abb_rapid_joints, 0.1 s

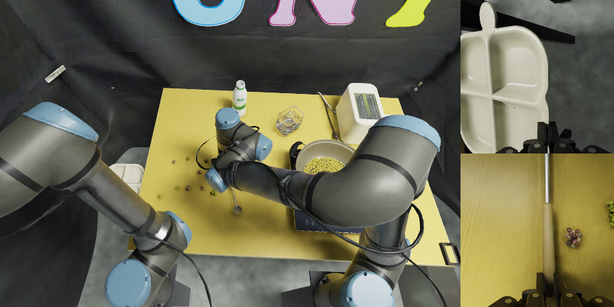R joints -38 -116 -105 -53 93 218, 432 66 34, -11 -2 -99, -24 97 0, 12. L joints -30 -117 -111 -68 73 242, 397 574 -7, 1 -50 -86, -2 86 -50, 5. Camera -37 54 986, 50 1 -87, 5 -100 2
T_ROB_R: MoveAbsJ [-37.6,-115.6,-105.4,-53.4,92.7,218.2], vmax, fine, tool0;
T_ROB_R: g_MoveTo 11.7;
T_ROB_L: MoveAbsJ [-30.5,-117.1,-110.8,-68.4,73.2,241.7], vmax, fine, tool0;
T_ROB_L: g_MoveTo 5.3;

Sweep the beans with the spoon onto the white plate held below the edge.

T_ROB_R: MoveAbsJ [-37.6,-115.9,-105.5,-53.2,92.7,218.2], vmax, fine, tool0;
T_ROB_R: g_MoveTo 0.0;
T_ROB_L: g_MoveTo 0.0;
